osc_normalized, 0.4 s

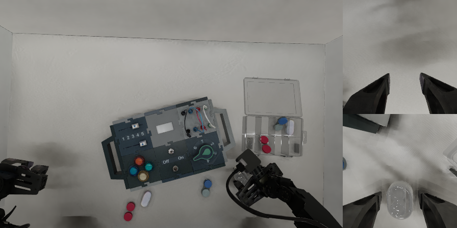R 224 -246 20, -10 14 -98, 58 -80 -18, 55. L 281 379 113, 0 1 -100, 26 97 1, 39. Camera 420 9 631, 3 -2 -100, 1 -100 2

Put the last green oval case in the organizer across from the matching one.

[0.002, 0.006, 0.001, 0.002, -0.005, 0.003, 0.22, -0.006, -0.001, 0.000, 0.000, 0.000, 0.000, -0.16]
